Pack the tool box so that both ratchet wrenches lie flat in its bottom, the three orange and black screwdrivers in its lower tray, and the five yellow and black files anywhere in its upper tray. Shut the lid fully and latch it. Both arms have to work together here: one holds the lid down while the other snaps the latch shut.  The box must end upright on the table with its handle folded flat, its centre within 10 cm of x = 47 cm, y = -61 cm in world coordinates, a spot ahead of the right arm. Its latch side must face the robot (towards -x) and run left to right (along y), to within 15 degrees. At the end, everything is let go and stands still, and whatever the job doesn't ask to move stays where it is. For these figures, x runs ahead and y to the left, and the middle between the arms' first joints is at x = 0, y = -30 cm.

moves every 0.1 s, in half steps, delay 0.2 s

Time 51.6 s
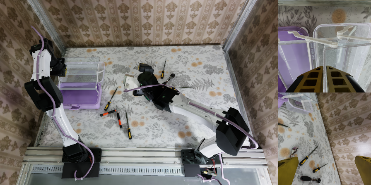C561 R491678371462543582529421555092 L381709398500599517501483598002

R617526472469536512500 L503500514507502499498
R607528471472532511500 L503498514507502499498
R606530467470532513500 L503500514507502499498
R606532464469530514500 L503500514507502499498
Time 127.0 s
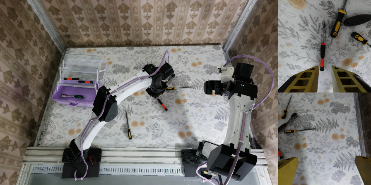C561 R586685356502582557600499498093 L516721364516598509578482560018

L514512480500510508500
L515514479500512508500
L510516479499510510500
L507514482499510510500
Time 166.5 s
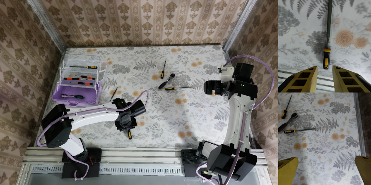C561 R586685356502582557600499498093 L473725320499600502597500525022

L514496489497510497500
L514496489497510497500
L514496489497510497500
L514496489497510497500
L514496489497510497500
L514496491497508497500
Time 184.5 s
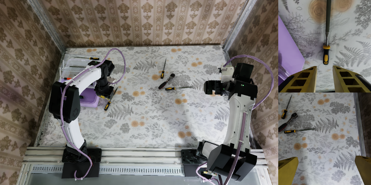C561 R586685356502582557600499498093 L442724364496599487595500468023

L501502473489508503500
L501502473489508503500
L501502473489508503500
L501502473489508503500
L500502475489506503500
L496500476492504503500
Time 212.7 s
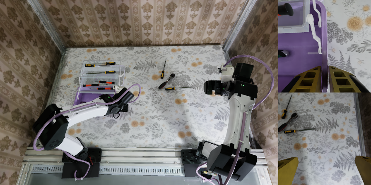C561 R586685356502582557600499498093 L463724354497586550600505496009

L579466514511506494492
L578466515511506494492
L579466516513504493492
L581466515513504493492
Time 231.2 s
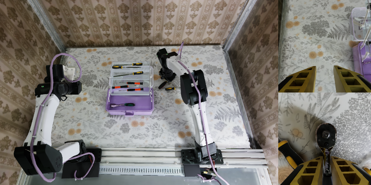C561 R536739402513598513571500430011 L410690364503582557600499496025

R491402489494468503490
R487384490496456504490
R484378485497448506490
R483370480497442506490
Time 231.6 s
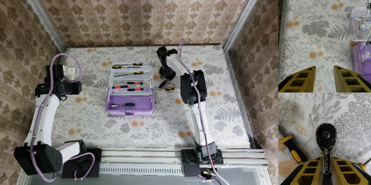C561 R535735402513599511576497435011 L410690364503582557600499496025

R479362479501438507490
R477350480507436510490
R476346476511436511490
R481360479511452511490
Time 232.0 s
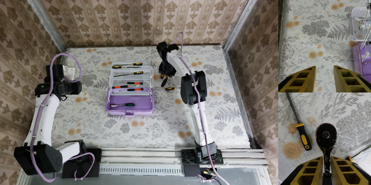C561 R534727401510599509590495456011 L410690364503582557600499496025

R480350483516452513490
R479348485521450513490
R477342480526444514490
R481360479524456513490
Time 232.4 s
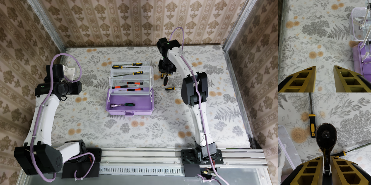C561 R532718400506599510598497478011 L410690364503582557600499496025

R473368473523456514490
R467382465521452513490
R452402449516444510490
R440412441514438511490
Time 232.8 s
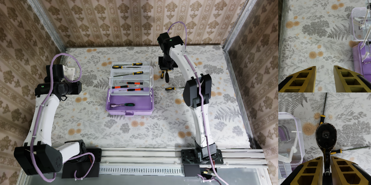C561 R530707399501599516600500498011 L410690364503582557600499496025

R430418440514436511490
R430422440516436513490
R432422444514438514490
R432422447516438515490
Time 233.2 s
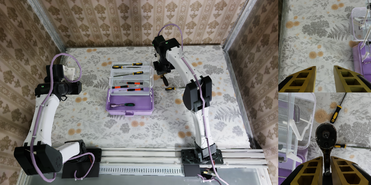C561 R522706390497599513597500526011 L410690364503582557600499496025

R430420448514440517490
R432424444511440514490
R428424440510438515490
R427426437511438517490
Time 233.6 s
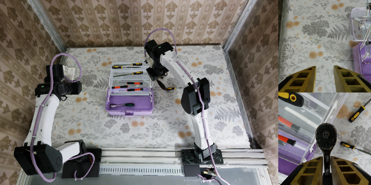C561 R512705383493599510586501551011 L410690364503582557600499496025

R433426434510438518490
R437426433510438518490
R440426432511438520490
R439424431511438520490
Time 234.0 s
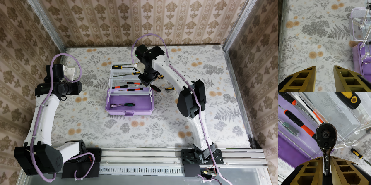C561 R501705375489599506567503574011 L410690364503582557600499496025

R439426431513440521490
R439428434511440523490
R443440438509440523490
R447452445509440523490
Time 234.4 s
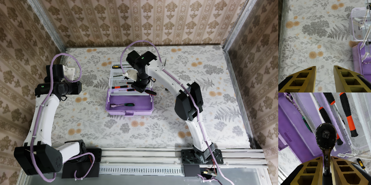C561 R491706366487599502543504590011 L410690364503582557600499496025

R454470452504442518490
R457480461503446517490
R462480473503456517490
R467490479500464514490
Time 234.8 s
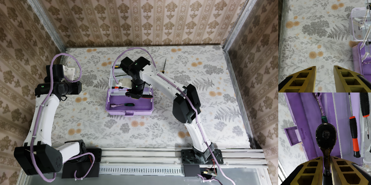C561 R485707358486599497517506598011 L410690364503582557600499496025

R472498483497472511490
R474500483496476510490
R476494485497480511490
R476486485497482511490
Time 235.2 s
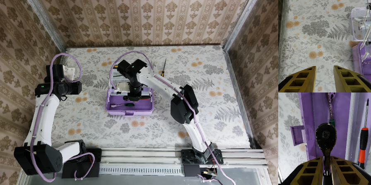C561 R482710356486599493502507600011 L410690364503582557600499496025

R477478486499486513490
R479480487497488511490
R479482490497490511490
R479482490496490510490
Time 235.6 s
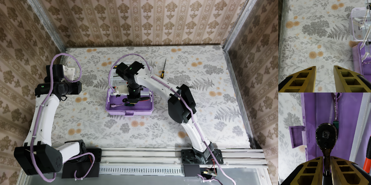C561 R481714354488599491496509600011 L410690364503582557600499496025

R480476492497492511490
R480466492499494513490
R482458490500494514490
R482454490502494516490
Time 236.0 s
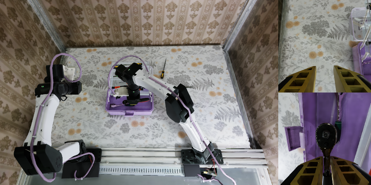C561 R481717354491599488494511599011 L410690364503582557600499496025

R482454490502494516490
R483454492502496516490
R483454492502496516490
R483454492502496516490
R483454492502496516490
R483454492502496516490
R484456493501496513490
R486458497503496511490
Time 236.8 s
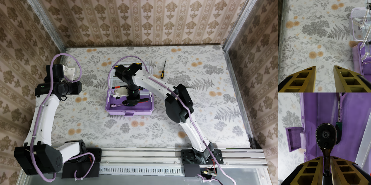C561 R480717354490599488493512599011 L410690364503582557600499496025

R492460500504498510490
R500468497501498507490
R503472497
R503472497
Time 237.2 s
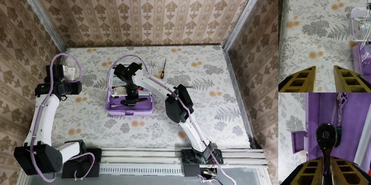C561 R478716353487598488492511599011 L410690364503582557600499496025

R504472499
R504472499
R504472499
R504474499
R504474499
R504474499
R504474499
R506474500
R504476499
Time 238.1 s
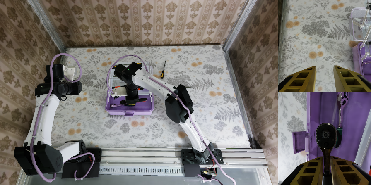C561 R478715353486598487491512599011 L410690364503582557600499496025

R504484499
R506494500
R504496501
R504496501
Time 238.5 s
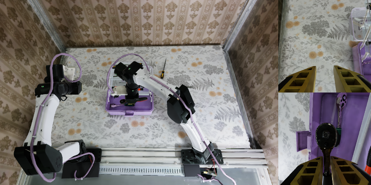C561 R478713353484598488490510599011 L410690364503582557600499496025

R503504500
R503512500
R503532497
R503552494
R500566494
R493566499
R487554504506502506490
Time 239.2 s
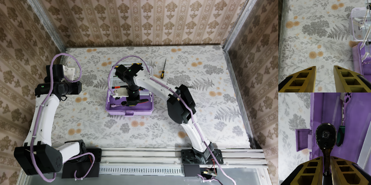C561 R480717351486598486491513599011 L410690364503582557600499496025

R483544506507502507490
R483534506507502507490
R486530503506502506490
R489526503504502504490
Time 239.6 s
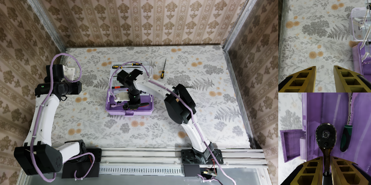C561 R480725351487598486490513599011 L410690364503582557600499496025

R492526503
R494524500
R497526497
R499530493
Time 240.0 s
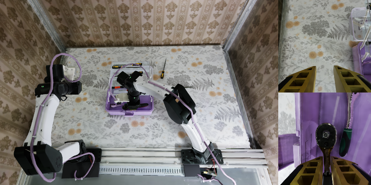C561 R479728351485598488490511599011 L410690364503582557600499496025

R501530493
R500524492
R500520492
R500518492
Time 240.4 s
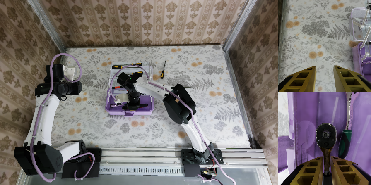C561 R478730351484598488490510599011 L410690364503582557600499496025

R501518493
R501516493
R500516492
R501516493
R501516493
R501516493
R500516492
R501516493
R501516493
R501514493
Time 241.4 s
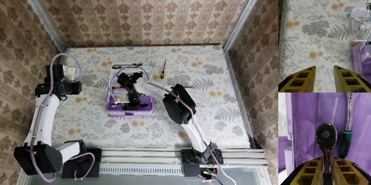C561 R478730351484598489490510599011 L410690364503582557600499496025

R501514493
R501512493
R501512493
R501512493
R501512493
R501512493
R501512493
R501510493
R501508493
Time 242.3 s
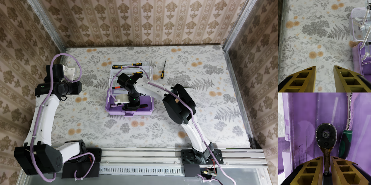C561 R478731351483598489490510599011 L410690364503582557600499496025

R501506493
R501506493
R503504494
R501504496
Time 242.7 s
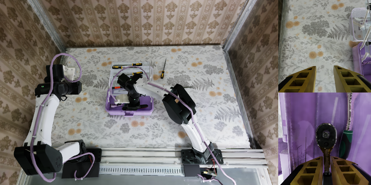C561 R478731351483598489491510599011 L410690364503582557600499496025

R503504497
R504504496
R503504497500500497514
R504504496500500497507
R504504496499500499505
R506504494
R506502497
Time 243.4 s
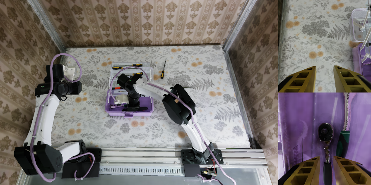C561 R478732351483598489491509599019 L410690364503582557600499496025

R504502499
R504500499
R504500499
R504500499
R504490499
R504478501
R504448504501500501500
R503416508504500504500
R503382514506500508500
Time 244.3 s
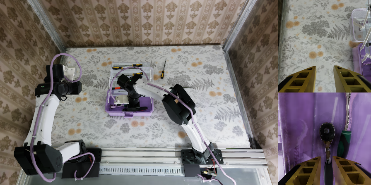C561 R478731351484598489491510599017 L410690364503582557600499496025

R502362518509500511500
R516366527509500511500
R533380529507500507500
R560410534504500501500
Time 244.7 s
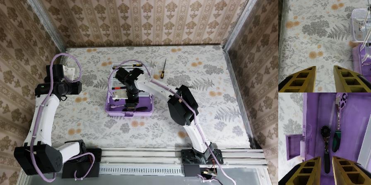C561 R476716352479597492491506599017 L410690364503582557600499496025

R579432545506500500500
R582448545
R584458546508498500500
R582464548510496501500
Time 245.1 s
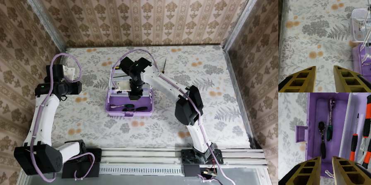C561 R483703356476597495492503600017 L410690364503582557600499496025

R588468550511496503500
R570480538508496500500
R571490536506496497500
R572496538504494496500
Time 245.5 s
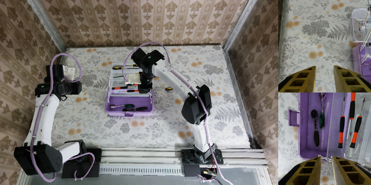C561 R494697363475597500493499600017 L410690364503582557600499496025

R587498543504494496500
R575496538504496496500
R577500536504496496500
R575506535503494494500
